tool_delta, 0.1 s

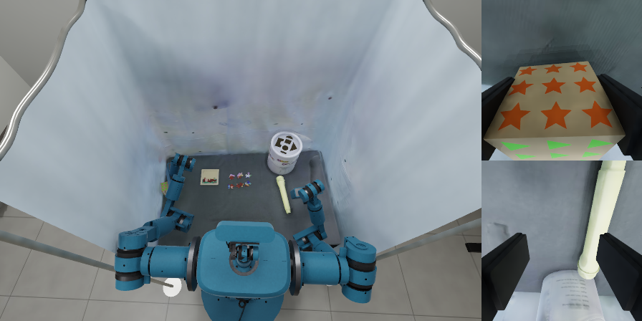R 328 1258 528, -4 96 26, -99 0 -15, 54. L -416 1332 609, -32 94 -9, 29 0 -96, 56. Camera 1382, 0 86 51, 100 0 0

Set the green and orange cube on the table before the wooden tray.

R500500500500500500501 L532524485505500514488
